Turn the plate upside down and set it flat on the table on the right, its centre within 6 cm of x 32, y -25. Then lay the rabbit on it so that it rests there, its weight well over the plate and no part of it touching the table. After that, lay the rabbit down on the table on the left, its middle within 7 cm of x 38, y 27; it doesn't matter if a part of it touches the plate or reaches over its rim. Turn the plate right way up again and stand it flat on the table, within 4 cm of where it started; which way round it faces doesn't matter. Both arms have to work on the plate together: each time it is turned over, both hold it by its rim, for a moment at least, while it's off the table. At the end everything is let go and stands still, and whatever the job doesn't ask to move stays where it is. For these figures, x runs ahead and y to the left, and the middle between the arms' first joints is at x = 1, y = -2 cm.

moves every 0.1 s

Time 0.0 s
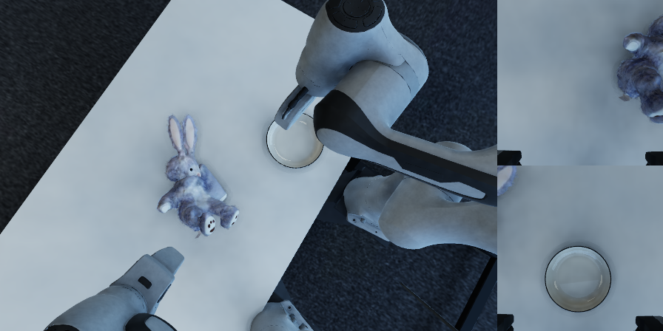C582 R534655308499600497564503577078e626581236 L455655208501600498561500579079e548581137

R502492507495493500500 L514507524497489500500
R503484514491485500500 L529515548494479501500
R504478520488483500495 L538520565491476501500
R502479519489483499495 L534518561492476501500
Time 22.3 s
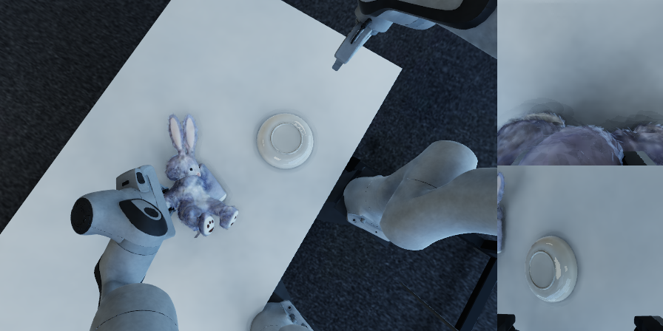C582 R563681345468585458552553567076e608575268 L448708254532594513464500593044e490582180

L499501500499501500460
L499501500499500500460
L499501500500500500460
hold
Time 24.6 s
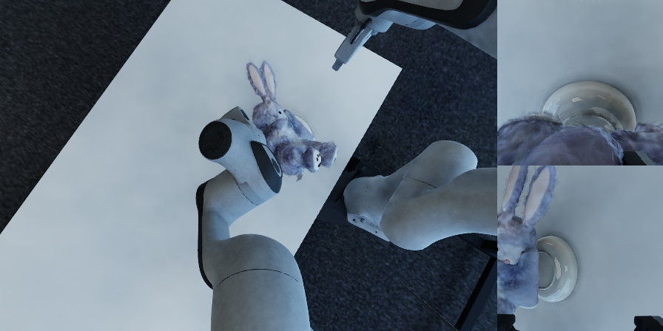C582 R563681345468585458552553567076e608575268 L515694291535592515449505586044e510579187

L518509512
L505502504
L496496498
L500497498
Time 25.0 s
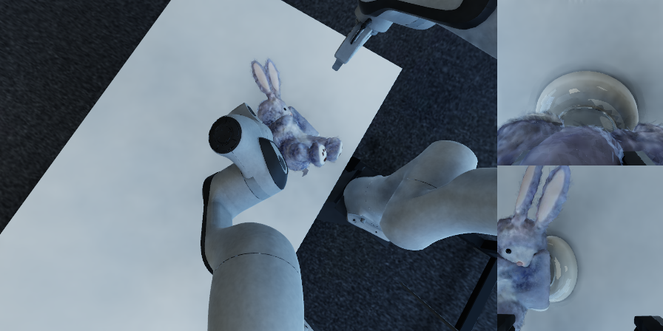C582 R563681345468585458552553567076e608575268 L518696293535592516449505586044e508581190

L502498499
L501498499
hold
hold
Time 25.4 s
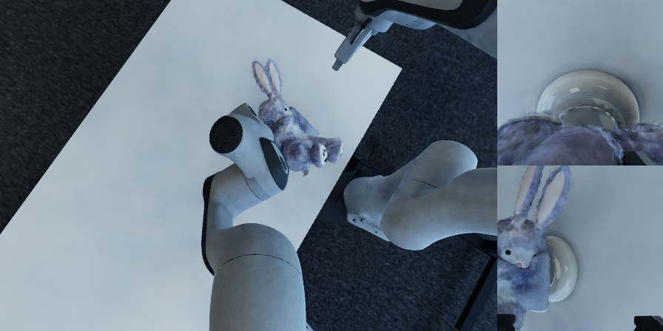C582 R563681345468585458552553567076e608575268 L518695293535592515449505586044e508581190

hold
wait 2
L500506500
L500513500
L500518501
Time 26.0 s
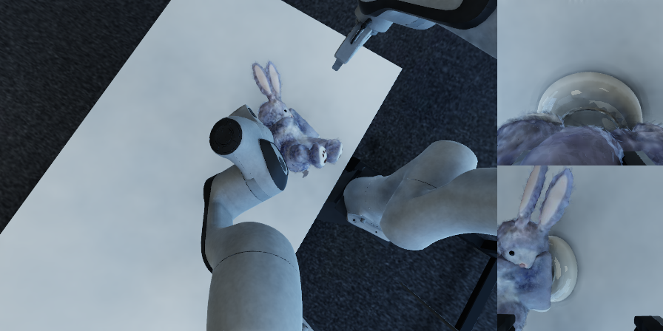C582 R563681345468585458552553567076e608575268 L518698292535592515449505586044e507581191

L500518502
L500509502501500500524
L500505500500500500524
L500505499499500500524
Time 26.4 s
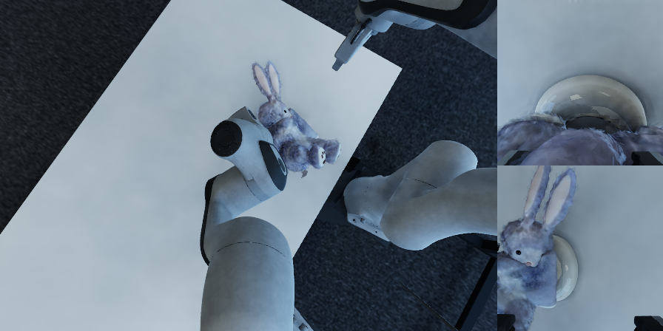C582 R563681345468585458552553567076e608575268 L518701292536592516449505586065e505582193

L500503500500500500506
hold
hold
hold
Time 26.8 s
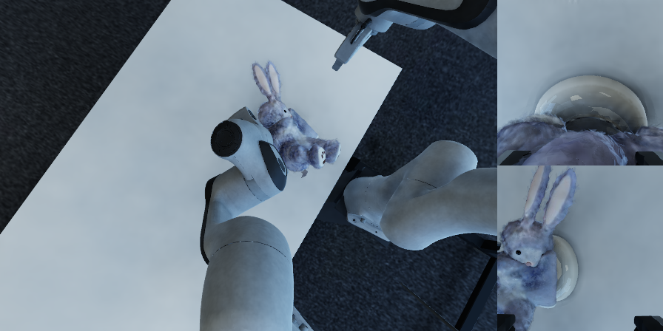C582 R563681345468585458552553567076e608575268 L518701293535592516449505586066e505582193

hold
hold
L495486498
L490472496
L494460498
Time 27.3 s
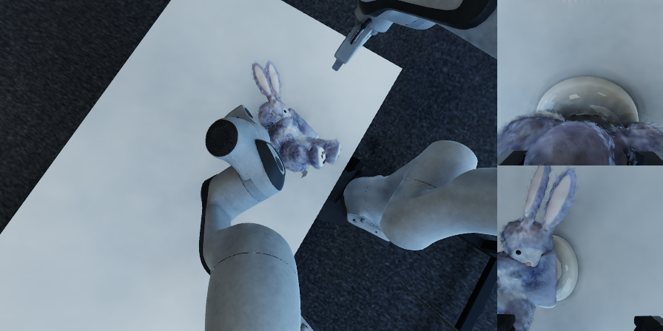C582 R563681345468585458552553567076e608575268 L516694292535592516449504586066e508580189

L503460502
L512464509
L513463511
L508477506
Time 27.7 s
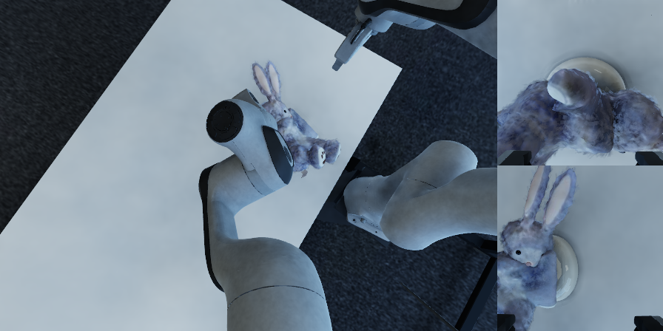C582 R563681345468585458552553567076e608575268 L520679296535592517449504586066e514577184

L503493500
L498505498
L498502500
hold
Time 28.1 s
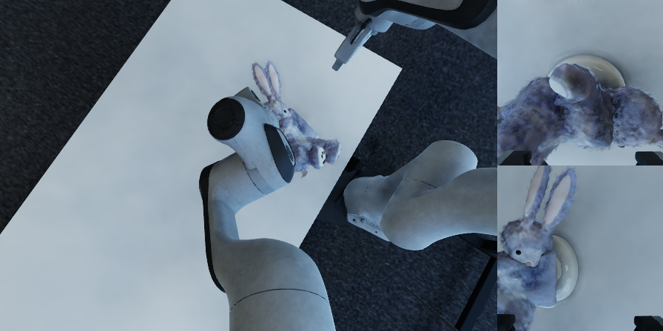C582 R563681345468585458552553567076e608575268 L520679296536592516449505586066e515577183

hold
hold
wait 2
L495512496500501500500
L490525493500502500500
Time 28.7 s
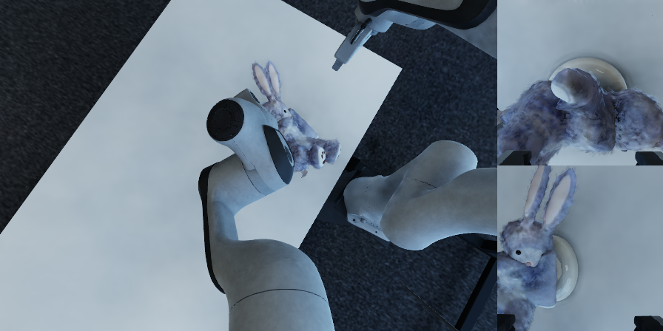C582 R563681345468585458552553567076e608575268 L519682294535592515450505586066e514578184

L487534493500502500500
L489530496
L495516498500502500500
L500513500
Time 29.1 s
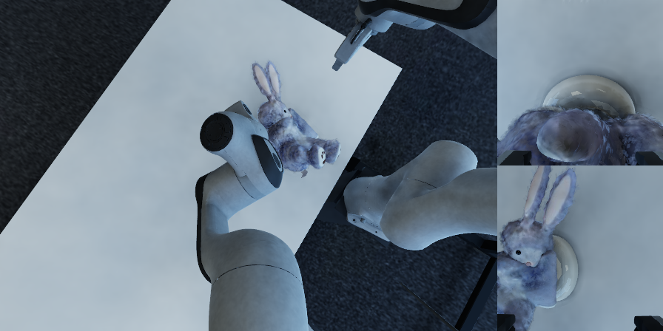C582 R563681345468585458552553567076e608575268 L515692292536592514452505588066e509580188

L503514502
L503517502
L501510502
L501506502
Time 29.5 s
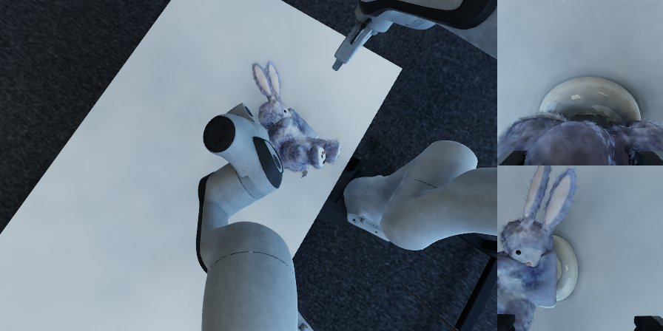C582 R563681345468585458552553567076e608575268 L516696292536592514452505588066e507581190

L503506502
L504509502
L503509502
L502508502
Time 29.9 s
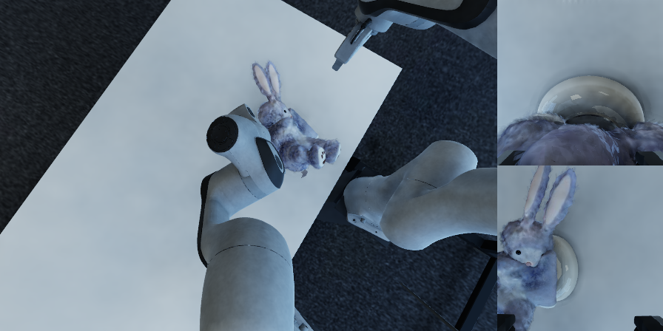C582 R563681345468585458552553567076e608575268 L517699293536592514452505588066e506582192

L502508502
L502506502
L501503501500500500460
L500501501500500501460
